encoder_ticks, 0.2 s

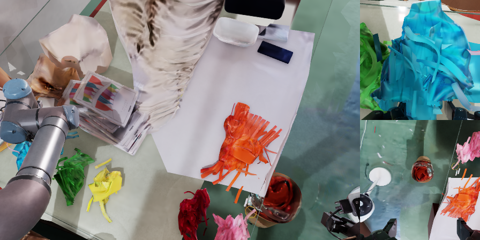R joints 44 -127 110 -94 -70 -41, 373 -344 425, 50 -2 -87, 1 100 -1, 88. L joints 115 -70 100 -113 -87 26, 439 638 86, -14 -1 -99, 2 100 -2, 58. Camera 87 -8 1255, 45 14 -88, 30 -95 0
2549,599,3296,975,1253,1580,88,3352,1254,3191,766,1057,2346,58

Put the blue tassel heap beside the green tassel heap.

2549,599,3296,975,1253,1580,88,3378,1276,3175,762,1061,2370,19
